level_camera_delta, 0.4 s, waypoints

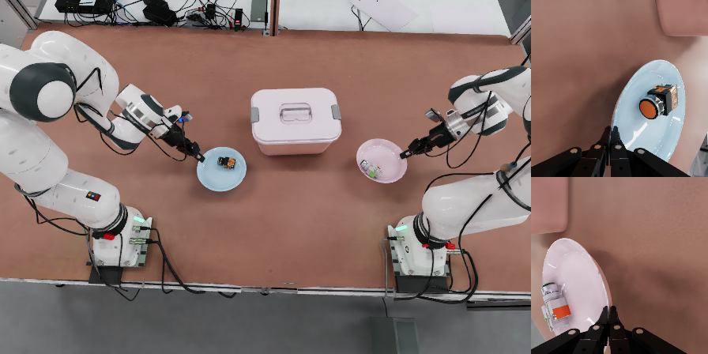R 536 1018 534, -63 76 -16, 74 65 16, 4. L -227 1058 534, 61 74 -29, 67 -67 -31, 4. Camera 1118, 2 92 40, 100 -2 0

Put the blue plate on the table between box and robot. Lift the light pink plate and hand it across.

R424480478501474501496 L624503446501494500496
